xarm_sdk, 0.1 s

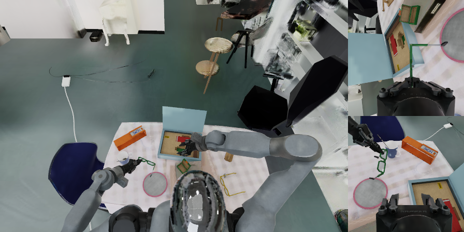R 428 30 272, 26 58 -77, 95 -28 11, 53. L 389 264 187, 66 -48 -58, -50 30 -81, 4. Camera -114 61 1258, 63 0 -78, 2 -100 1
right.set_servo_cartesian([428.1, 30.0, 272.0, 171.9, -38.7, 78.9])
right.set_gripper_position(440)
left.set_servo_cartesian([389.1, 263.8, 186.6, -125.4, -2.5, -124.6])
left.set_gripper_position(36)

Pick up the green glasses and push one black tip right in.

right.set_servo_cartesian([428.0, 29.9, 272.0, 171.9, -38.7, 78.9])
right.set_gripper_position(437)
left.set_servo_cartesian([406.2, 213.4, 212.9, -114.2, 2.5, -126.1])
left.set_gripper_position(0)
